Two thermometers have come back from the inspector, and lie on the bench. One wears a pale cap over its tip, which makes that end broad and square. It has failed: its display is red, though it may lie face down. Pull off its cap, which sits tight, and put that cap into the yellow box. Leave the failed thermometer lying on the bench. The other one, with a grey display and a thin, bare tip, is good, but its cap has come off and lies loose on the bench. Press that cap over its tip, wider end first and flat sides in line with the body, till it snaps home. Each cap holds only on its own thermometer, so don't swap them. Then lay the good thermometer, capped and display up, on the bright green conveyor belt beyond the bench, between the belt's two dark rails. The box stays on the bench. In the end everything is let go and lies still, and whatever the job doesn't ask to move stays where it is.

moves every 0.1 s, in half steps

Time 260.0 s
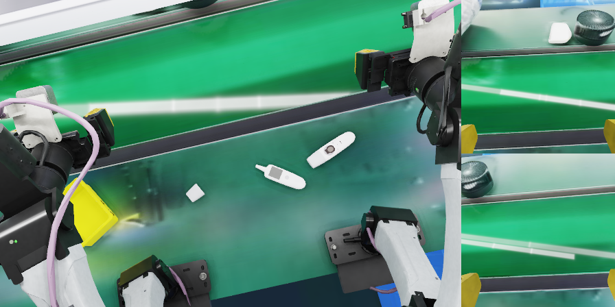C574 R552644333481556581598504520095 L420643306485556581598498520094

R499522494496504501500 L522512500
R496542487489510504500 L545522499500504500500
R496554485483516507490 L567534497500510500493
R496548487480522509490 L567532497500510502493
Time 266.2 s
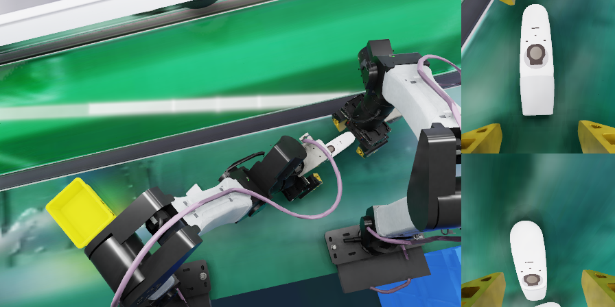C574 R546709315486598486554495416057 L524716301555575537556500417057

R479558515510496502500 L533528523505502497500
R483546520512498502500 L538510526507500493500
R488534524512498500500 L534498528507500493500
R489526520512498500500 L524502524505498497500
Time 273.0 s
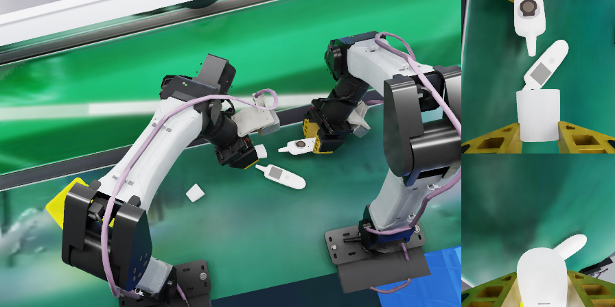C574 R526707312462581456534468412031 L492693302546588486533468411025

R544510513524486490490 L440504480502496500490
R556514515533480485490 L427504472502496502490
R561518514537474482490 L420502467506494503490
R563522514540472480490 L418504469507494505490
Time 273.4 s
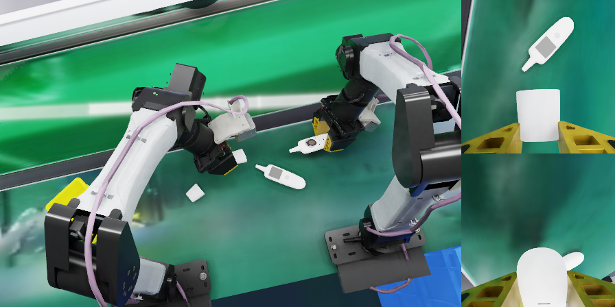C574 R531707314467587464538477410031 L482693299547588488537469413025

R548522514531478483490 L437508474505496505490
R548524516531478483490 L435508475507496507490
R551526520533478483490 L429512474507496509490
R544522515529480484490 L437512476505496509490
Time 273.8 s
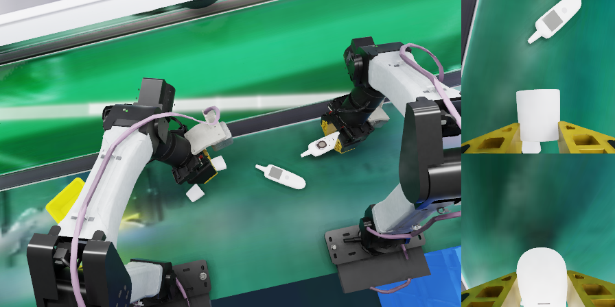C574 R538709315475593475546489412031 L470693295547588495543472414025

R544524519531480483490 L433510475507496509490
R541528521533478483490 L427512472506496511490
R536528518527484484490 L435512473504496511490
R529532519522488487490 L432512471504496511490
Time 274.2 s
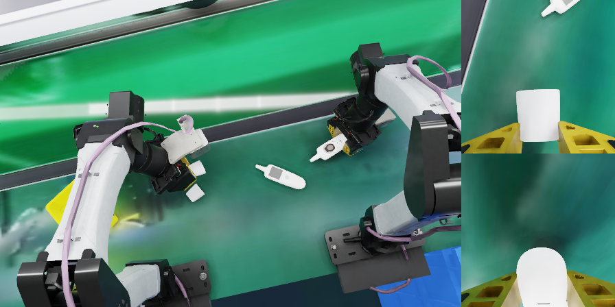C574 R542712315480596483551495414031 L461693293545589501548477415025

R521536522520490489490 L428514468505496509490
R518532517516492490490 L438514470501496508490
R514530514511494492490 L434512469503498509490
R512528516509496491490 L432512467503498509490
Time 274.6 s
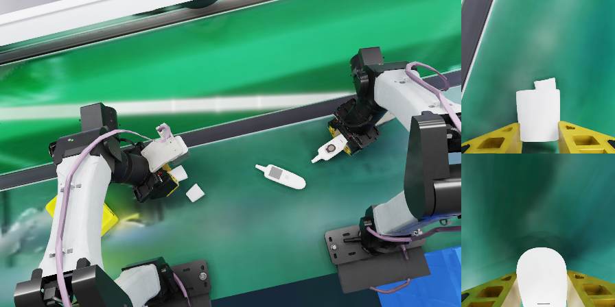C574 R543715316482598488554500416031 L450694290543590507553482417025

R512528512508496491490 L442512468501498508490
R513524508505498493490 L439512466501498508490
R512520504503498492490 L435512465503498509490
R512518504503498492490 L443512466501498508490
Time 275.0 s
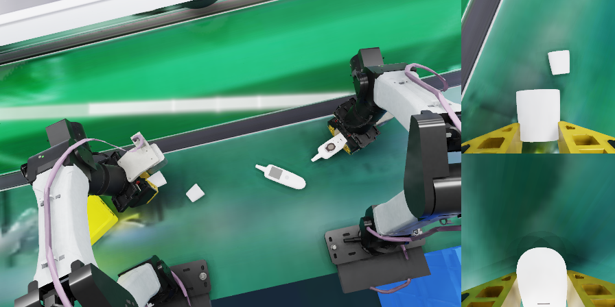C574 R543716317482598490554501416031 L439695287539591513559486421025

R512518502501498492490 L441512464501500508490
R512518502501498492490 L437512464501500506490
R510514502501498494490 L447512465
R506508501501498496522 L443514464499500506490
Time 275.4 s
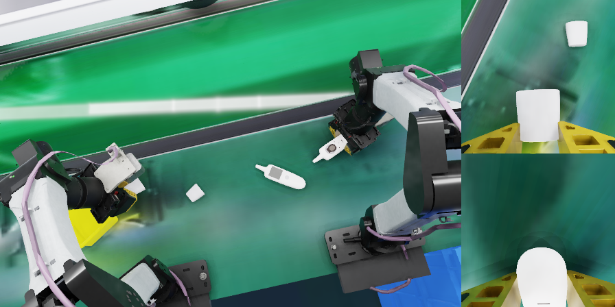C574 R544718317485598490555500416031 L428695284535592519563492423025

R504504503502498498522 L441516466499500504490
R502502502500500498520 L448514469
R500500500 L500500500500500500490
L500500500500500500490
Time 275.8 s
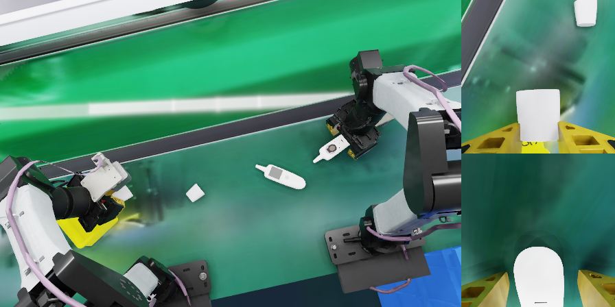C574 R545718317485598489555499417051 L423697281534592521564493424025

hold
L491502494498494500490
L470506485498496500490
R500500502 L445510475498494502490
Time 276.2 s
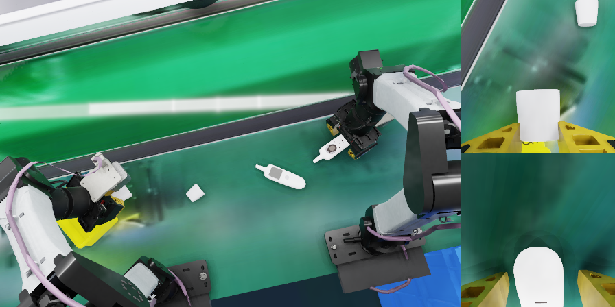C574 R545718317485598489555499417051 L422697281534592522566494425025

R499502504 L430512470497494504490
L424510470499498506490
L422510469501498506490
L439508476
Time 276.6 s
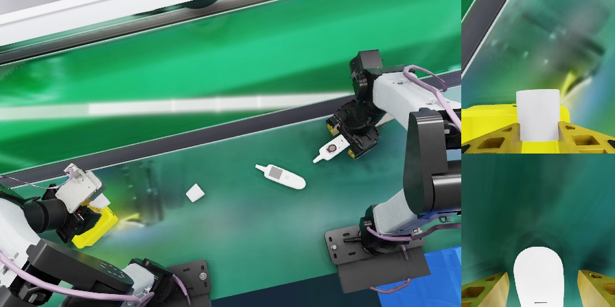C574 R545718317485598489555499417051 L410698276531591526571496430025

R504490503 L443510477501502504490
R506480503 L441510476501502504490
R502460500504496501500 L441516476
R498440498506492501500 L451522480
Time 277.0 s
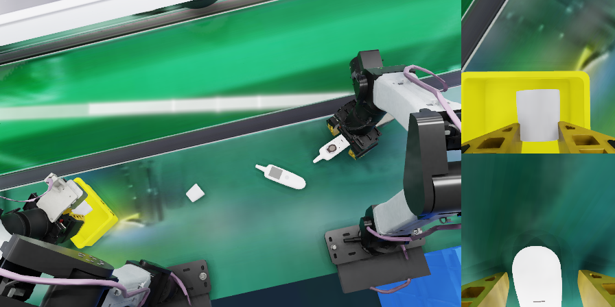C574 R545718317486598489555499417051 L400699273528591529573499432025

R491436492514478502500 L474520488
R486444488517466505500 L487514492496504501490
R483460479519456505500 L493508495
R480476471517450505500 L495506493
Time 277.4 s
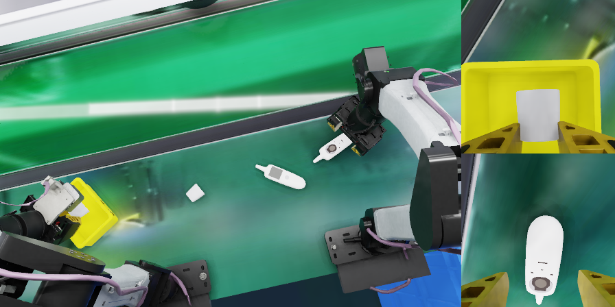C574 R544710316486599499566509426051 L397701273528591530572501431025

R481484469517448505500 L497506493
R479484476521446505500 L497504493494502499490
R478482484525446508500 L499504494
R476482488527446508500 L499504496
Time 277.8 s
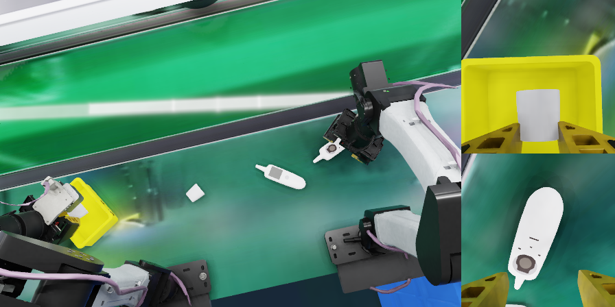C574 R542708311485599505582515445051 L396701272528592528572500430025

R474482488527446508500 L503502496
R472484487527444508500
R470484487527444510500
R469486489527444510500
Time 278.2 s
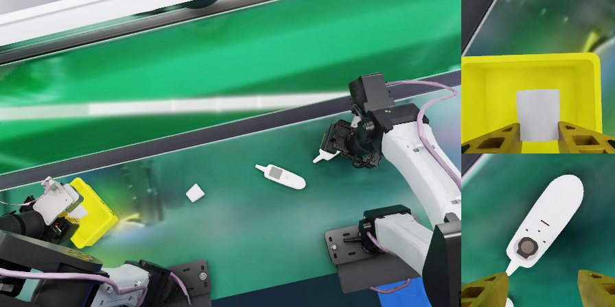C574 R541708308482598513593521469051 L396702272528592527572499430025

R465484488526444512500
R466484486526442512500
R464484486528442513500
R464484486528442515500
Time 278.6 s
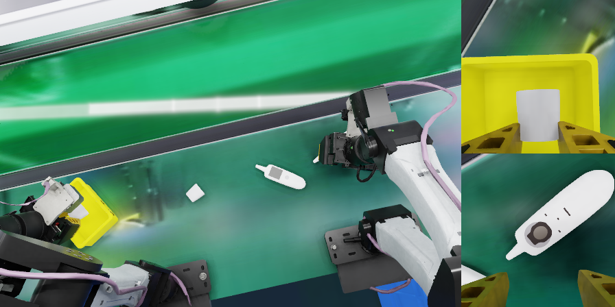C574 R538707305477595519597525496051 L397701272528592527572499430025

R462484486528442515500
R462482486528442515500
R462482486528442515500
R460482485528440515500
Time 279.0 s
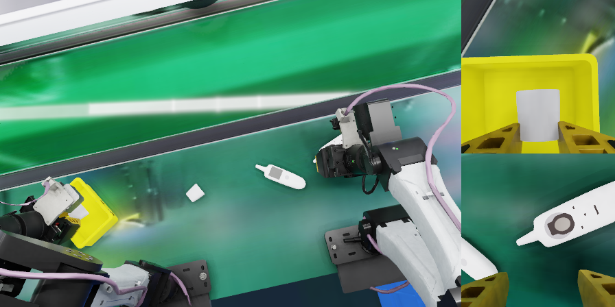C574 R536707302469592524594526522051 L397701272528592527572499430025

R460482485528440513500
R460482483528440513500
R460480483528440515500
R458480481528440515500
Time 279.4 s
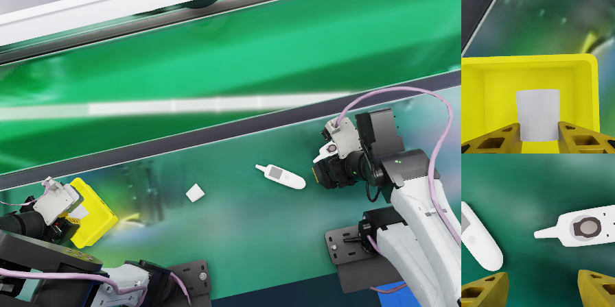C574 R534707299462589525586524545051 L397701272528592527572499430025

R459482479528440515500
R461482480528440515500
R461482478528438517500
R461482478528438517500
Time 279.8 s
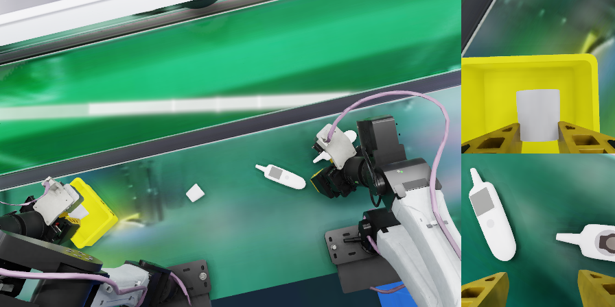C574 R531706296453585525568517571051 L397701272528592527572499430025

R459482475528440517500
R462482474528440517500
R462484474526442516500
R463484476524446516500
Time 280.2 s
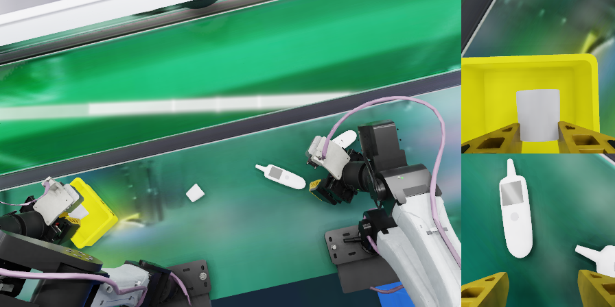C574 R528706293445581522547508588051 L397701272528592527572499430025

R467486478520456515500
R473490481516464515500
R474494486512472516500
R475496490512476516500
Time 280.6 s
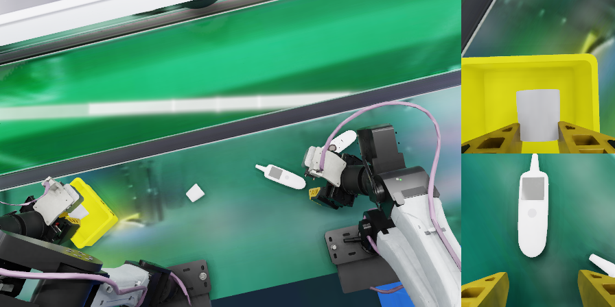C574 R527708291442579518534503594051 L397701272528592527572499430025

R477494494510480516500
R478490497508484515500
R480484499506488515500
R482482499504490515500
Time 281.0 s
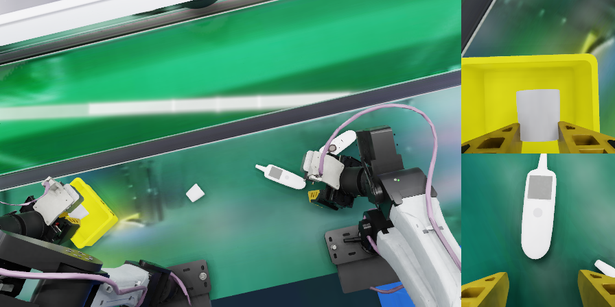C574 R526709291440578517529501596051 L397701272528592527572499430025

R482482499502492514500
R482482497502494514500
R482482499502494514500
R484482499502496512500
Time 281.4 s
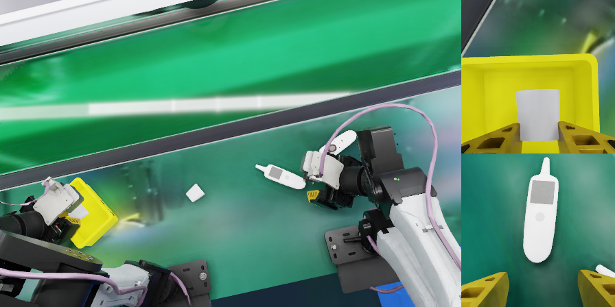C574 R525709290438576516527501596051 L397701272528592527572499430025

R488486498501496508500
R492490499
R496492501
R498494502
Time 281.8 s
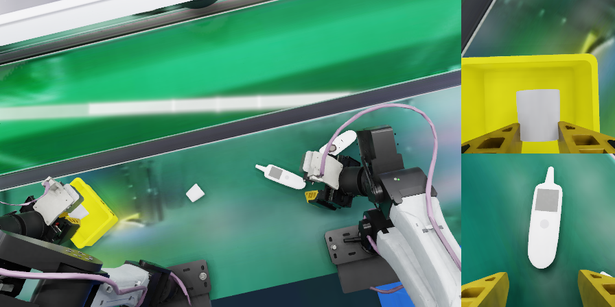C574 R524708290435574515526503597051 L397701272528592527572499430025

R500494502
R500496502
R501496504
R502496502
hold
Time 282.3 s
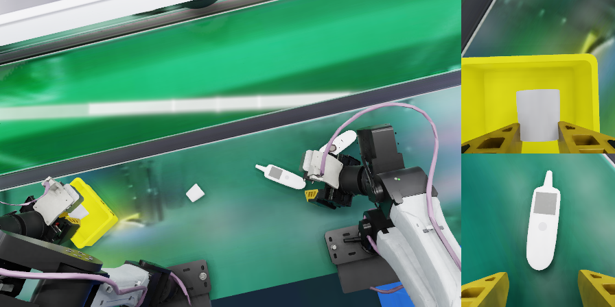C574 R524707291435574516526501597051 L397701272528592527571499430025

hold
R502504498
R502504498
hold
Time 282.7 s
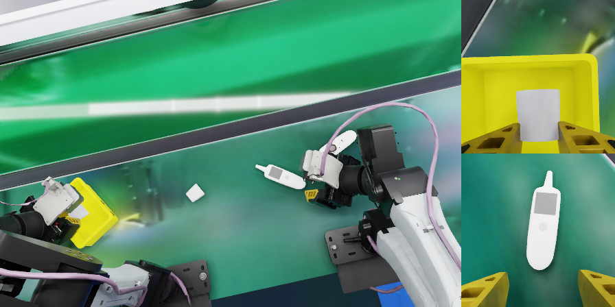C574 R524707291435574516525502597051 L397701272528592527571499430025

hold
hold
R491508503 L494500509
R483516505 L491502517
R474524510 L491512519
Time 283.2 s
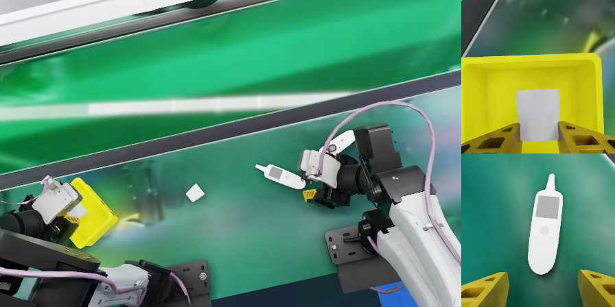C574 R522707290434574514524502597051 L396702272529592527571499430025

R472532512500506498500 L495522519
R477534517500510498500 L498528514
R480528521502512498500 L500532510
R482524523504512499500 L505534507
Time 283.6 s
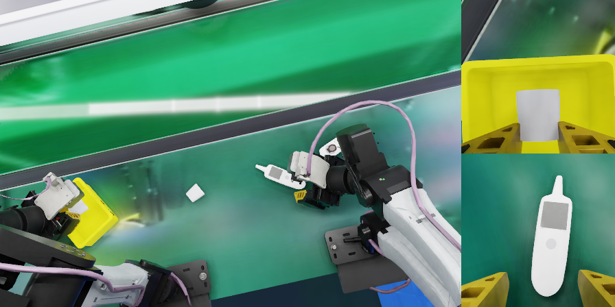C574 R518711291435575512523504597051 L395705275528592527570499429025

R482522521506510499500 L507534505
R483522518506510499500 L507532505
R485524518506510499500 L507530505
R485524516504508501500 L508528503
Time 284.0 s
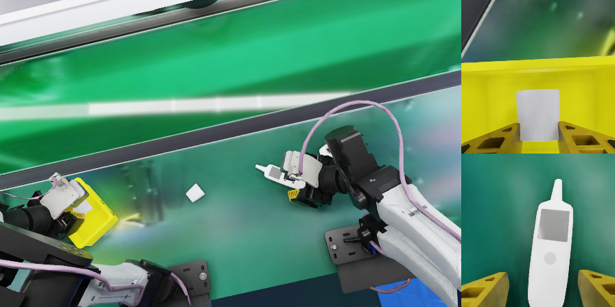C574 R515714292435575513524504597051 L396708275528592527570499429025

R487524518504508501500 L508526503
R487520516506506501500 L508524503
R486518514508506501500 L508522503
R490510513510506502500 L508518501
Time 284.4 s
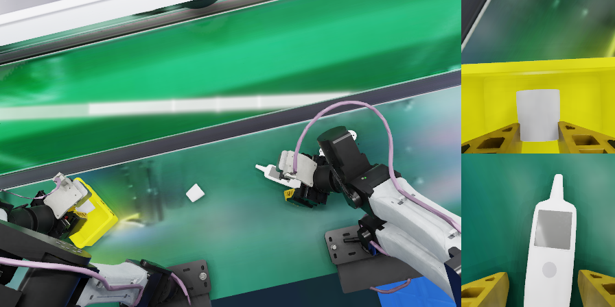C574 R513717293436575513525505597051 L396711276528592527570500429025

R496506512508506501500 L508514499
R501506508506506499500 L508512499500496498514
R503508505 L508510499500496498512
R504508503 L508510499500496498510
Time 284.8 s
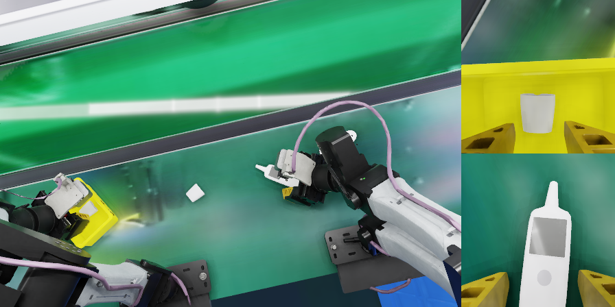C574 R512717294435575515526504596051 L396711276527592528571500429036

R504508503 L509508497
R502506500 L507506497
R502506500
R502506498500502500493
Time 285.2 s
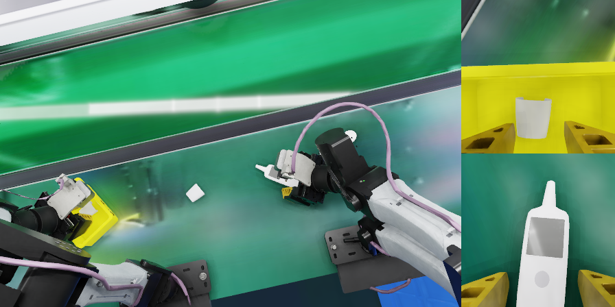C574 R512718294436575517527502596050 L397712276528592528572499430036

R502506498498500500493
R503506496496500497489 L498490498
R503508496496500497493 L496480497
R505508495496500497490 L497466495
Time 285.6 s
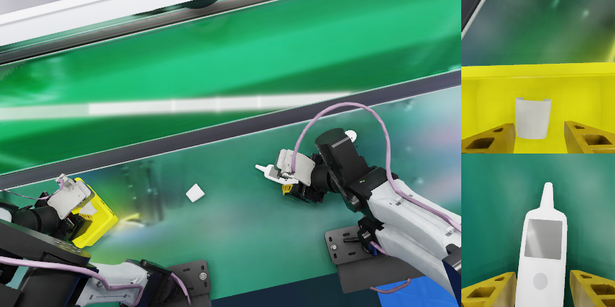C574 R512718295435574518528501596038 L397712276529592528572499430036

R505508495496500497493 L495452495
R505508495496500497488 L515436496502504498500
R505510495496500497491 L539428498505506497500
R505510495496500497493 L543442497505506495500
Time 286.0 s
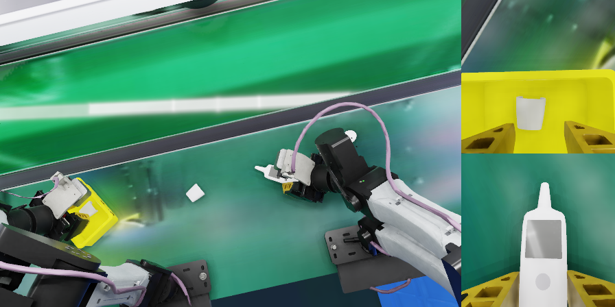C574 R512718295435574518528501596032 L399705275528591529572500430036

R505508495496500497469 L563460500508510487500
R503504496498498498469 L580480505511514482500
R503504496498498498470 L580490505511516480500
R503504496 L586490508513518480500
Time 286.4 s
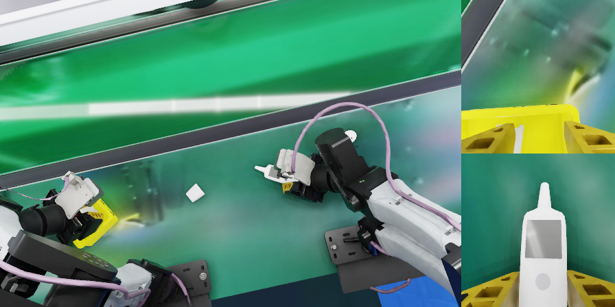C574 R512718295435574518528501596032 L409703276537588531569497427036

R503504496 L585490512515518480500
R503504494 L580492509515516482500
R503486494 L584490509517516482505
R503468492494498499490 L585492512519516481505
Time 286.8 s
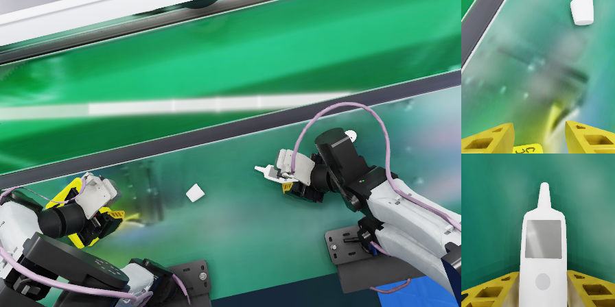C574 R512718294435575517527502596031 L422703278547581534563495422039

R505464493492498499490 L577492512517516482500
R503456492486492502490 L577492512519516483507
R498448498481486507490 L579492515519516483507
R492446501482484511490 L573492514519514485500
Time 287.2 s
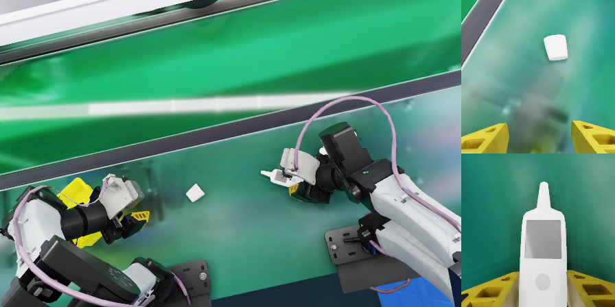C574 R516715292440579507527511596031 L435703279558574534555494417046

R489444494481478517490 L574494516521512483506
R492444485479476519490 L574494518521512483506
R492446489483478520490 L568496517519510485500
R492446487483476520490 L560496520517506484500
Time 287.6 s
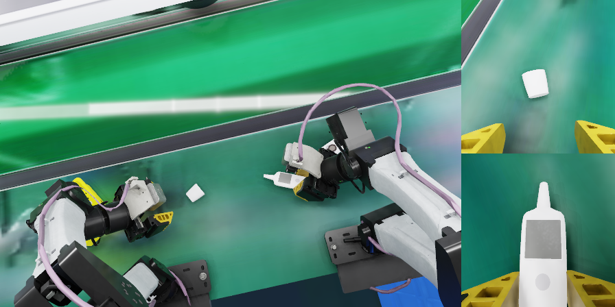C574 R518711290438578492520525595031 L448704280567566534548496412052

R492448485483476520490 L549500520514504486500
R494450487483480520490 L546500517514502488500
R491456492489484518490 L528498517511500492500
R493456491487484518490 L516500517511498496500
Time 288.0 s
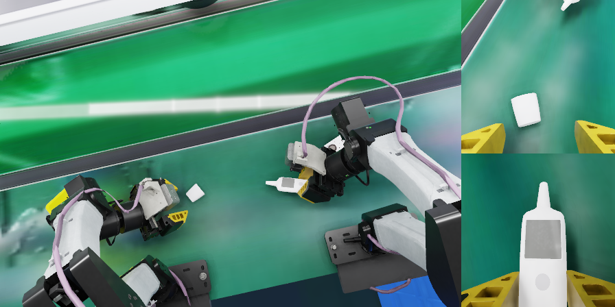C574 R519708287438575477511537592031 L455705281571561535545497411052

R495456491485486518490 L508502515507498497500
R495456495485486518490 L509506509507500497500
R495458495489490518490 L507504507
R493460495491492517490 L505504507
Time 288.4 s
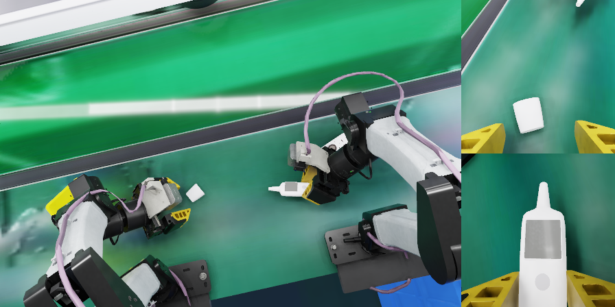C574 R521706285438571466504546589031 L456706282572559536546499411052

R494460497493494517490 L503506507
R494460499494494515490 L501506506
R496462499494496515490 L501508504
R491468503498498514490 L502504502
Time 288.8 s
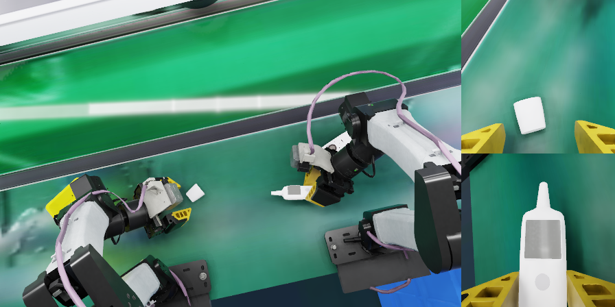C574 R522704283439568460499550587031 L456708282572559537546499411052

R489472506500502512490
R486474510502502512490
R486474512502504512490
R486474512502504512490
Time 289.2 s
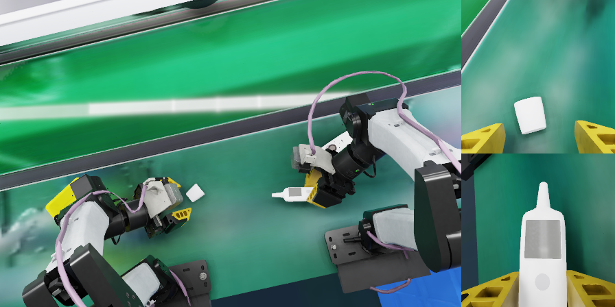C574 R522703282438567459498550586031 L456708282572559537546500411052

R486474514502504512490
R488478512502504511490
R492486509501504506490
R495492503
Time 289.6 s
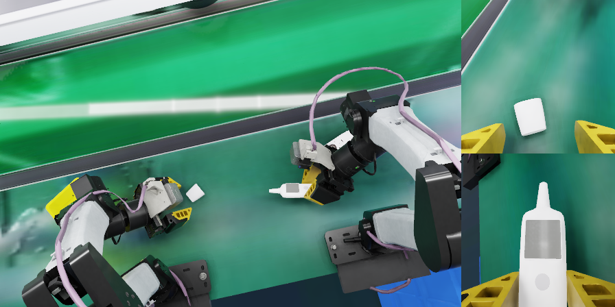C574 R521701283435565460497550586031 L456708282572558537546499411052

R500496502
hold
hold
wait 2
R498500502502496500490 L501510504500498500500
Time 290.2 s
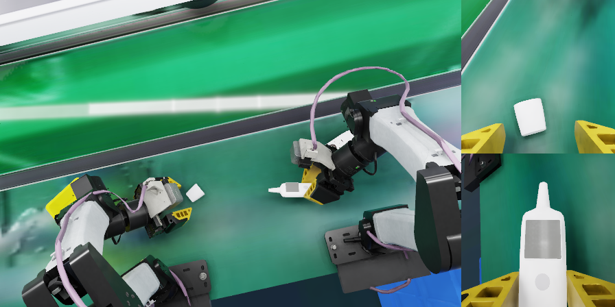C574 R521700284434564461497550587031 L456708282572558537546500411052

R498496502502494500490 L501522506500494500500
R496500499502492500490 L500530510500492500500
R496506497502490500490 L498530514500488502500
R499508494500492500490 L495524519502488502500
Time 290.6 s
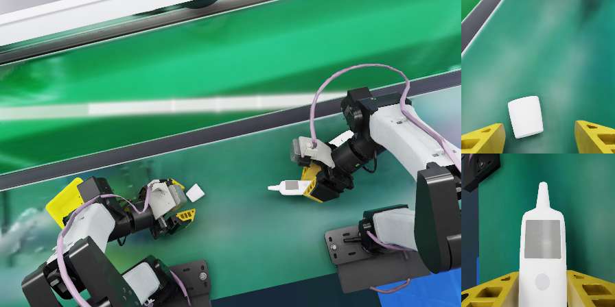C574 R520700285434565461496548587031 L457712282572559538548499412052

R499508494500492500490 L495520519502488502500
R499508496500494500490 L495518519502488502500
R499508496 L497518518500490500500
R499508496 L499518518500492500500
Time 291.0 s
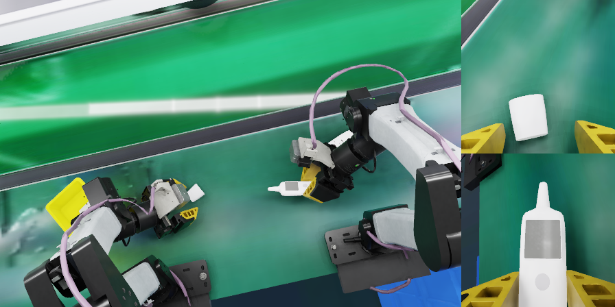C574 R520700284435564460495549587031 L458715284570559540551499414052

R501506496 L501518520502494500500
R500504498 L503514521502494500500
L505512521502494500500
L503510521504494503500
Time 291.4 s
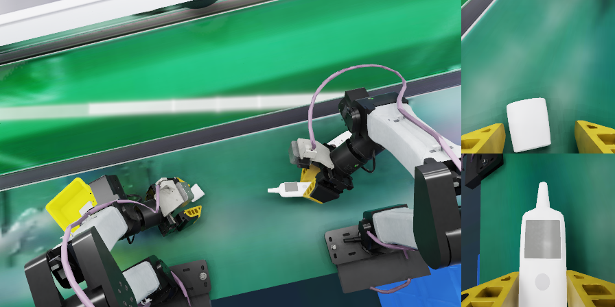C574 R520700284435564459493548587031 L460718285570559541551498414052

L503510519502494502500
L499506516
L495502515
L492502513
